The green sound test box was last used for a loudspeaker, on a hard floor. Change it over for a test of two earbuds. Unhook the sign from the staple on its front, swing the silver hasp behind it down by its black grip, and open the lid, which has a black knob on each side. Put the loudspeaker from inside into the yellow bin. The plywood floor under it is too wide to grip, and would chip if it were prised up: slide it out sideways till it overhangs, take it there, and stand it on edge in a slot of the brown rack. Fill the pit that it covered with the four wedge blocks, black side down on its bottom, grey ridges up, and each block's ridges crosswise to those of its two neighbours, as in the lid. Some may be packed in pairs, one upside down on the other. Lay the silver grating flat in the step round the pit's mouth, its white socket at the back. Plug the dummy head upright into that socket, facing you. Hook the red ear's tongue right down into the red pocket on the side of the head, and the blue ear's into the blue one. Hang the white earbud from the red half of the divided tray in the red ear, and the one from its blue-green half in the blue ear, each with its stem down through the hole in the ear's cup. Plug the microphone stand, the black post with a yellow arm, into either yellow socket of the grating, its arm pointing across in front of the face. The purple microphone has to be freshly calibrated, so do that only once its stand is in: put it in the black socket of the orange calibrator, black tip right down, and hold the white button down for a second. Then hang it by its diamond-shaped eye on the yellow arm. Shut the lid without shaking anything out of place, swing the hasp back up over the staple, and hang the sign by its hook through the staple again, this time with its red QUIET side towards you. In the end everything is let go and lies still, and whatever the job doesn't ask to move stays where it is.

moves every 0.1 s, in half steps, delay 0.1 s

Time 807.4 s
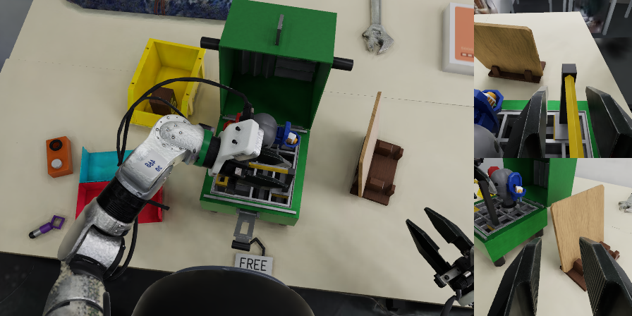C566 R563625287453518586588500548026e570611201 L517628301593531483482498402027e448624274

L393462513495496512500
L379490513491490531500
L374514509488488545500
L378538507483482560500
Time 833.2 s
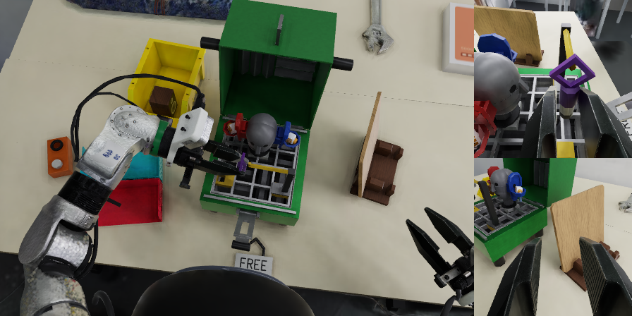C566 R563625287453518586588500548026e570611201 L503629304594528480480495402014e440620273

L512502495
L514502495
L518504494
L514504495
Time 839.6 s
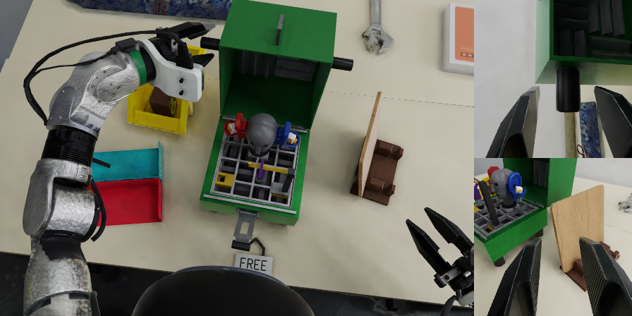C566 R563625287453518586588500548026e570611201 L490612349576527559494594465042e446607281

hold
L502500498500500500470
L502500498500500500470
L502498500500500500483
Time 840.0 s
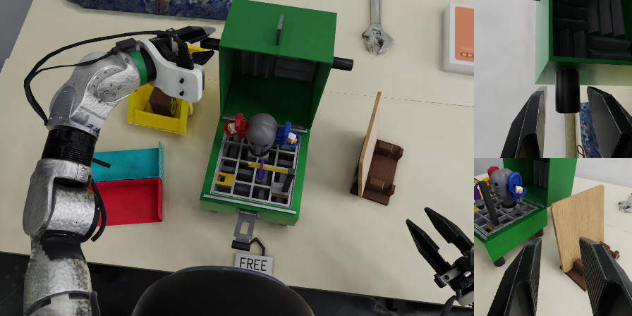C566 R563625287453518586588500548026e570611201 L490612349576527559494594466024e446607281

L500502500500500500494
L498502500500500500494
L498502500500500500494
L500502500500500500504
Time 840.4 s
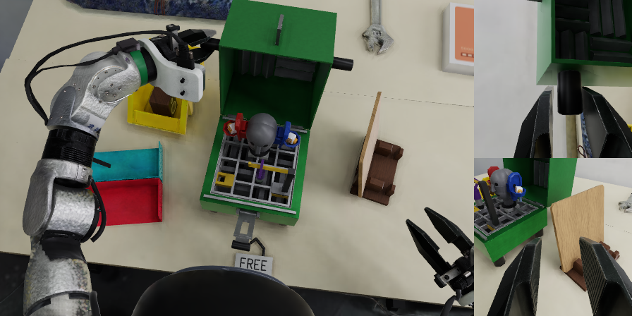C566 R563625287453518586588500548026e570611201 L491612349576526559494594466018e445607281

hold
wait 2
L494496472
L487488445
L487490423
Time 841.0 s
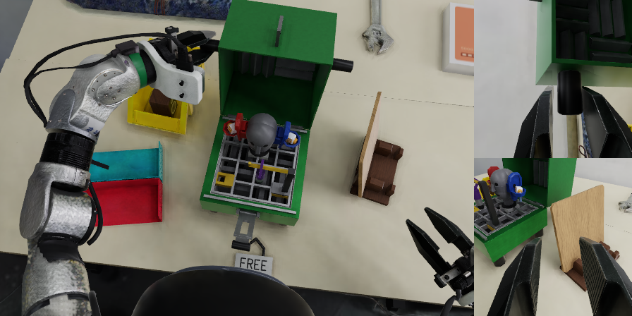C566 R563625287453518586588500548026e570611201 L490611347576525560495594467018e443609279

L485496421
L485504421
L485510423
L485518425
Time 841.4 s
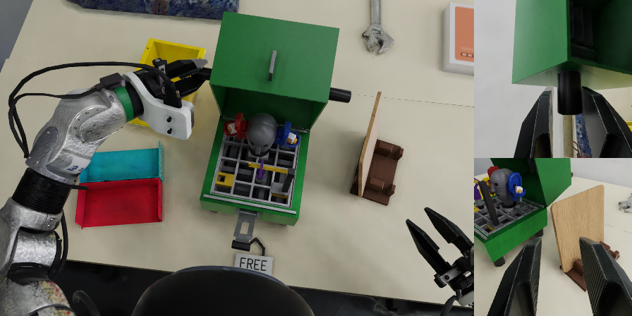C566 R563625287453518586588500548026e570611201 L488611335577525559495594467018e432614270

L486524427
L486530431
L486536433
L487544439
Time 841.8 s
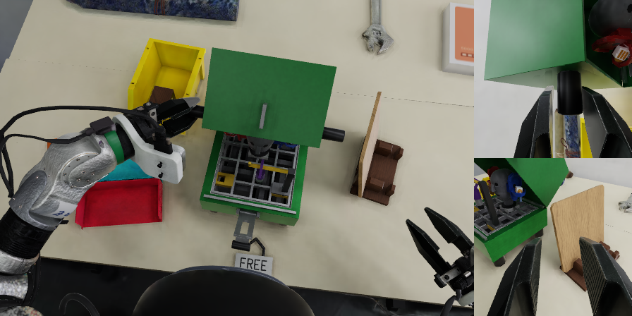C566 R563625287453518586588500548026e570611201 L485616320577526559494594466018e424617258

L487548443e485520439
L488550453e491522443
L488556457
L489556467
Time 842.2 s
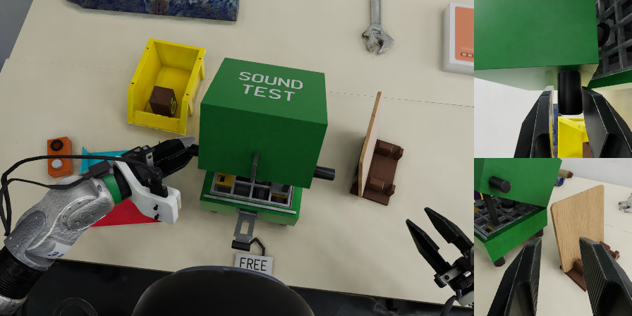C566 R563625287453518586588500548026e570611201 L483626309577527558495593465018e421620247

L490552477
L493540487
L493538489
L493538491
